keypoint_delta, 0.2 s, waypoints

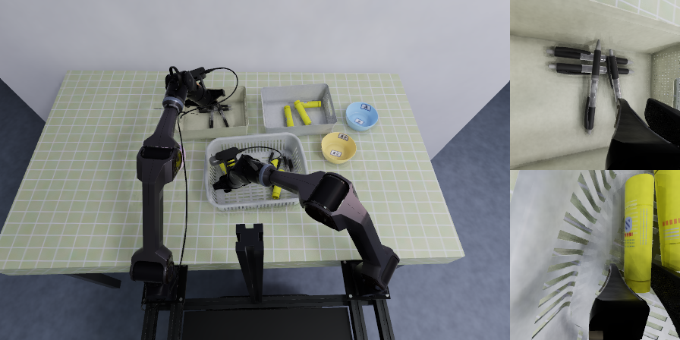R -92 877 435, -21 94 26, 90 8 43, 34. L -165 802 717, 27 88 38, 95 -32 7, 23. Camera 894, -2 87 48, 100 2 0

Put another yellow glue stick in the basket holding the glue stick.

R499501504519501508482498490 L500478480483515488471502501
